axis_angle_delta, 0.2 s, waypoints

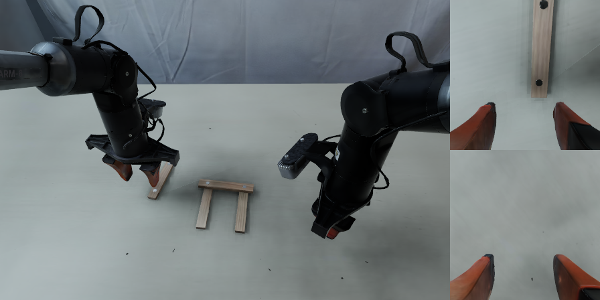R 249 -172 76, -3 -2 -100, 77 -64 -1, 43. L 352 158 59, -1 0 -100, -26 -97 0, 44. Camera -12 -2 497, 70 1 -71, 0 -100 -1

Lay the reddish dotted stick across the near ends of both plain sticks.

right position: -1.3 -2.4 0.3; rotation: 0.13 -0.25 -0.96 4.1; gripper: 4.4
left position: 1.8 -1.6 -1.0; rotation: 0.34 0.90 0.27 0.8; gripper: 4.4
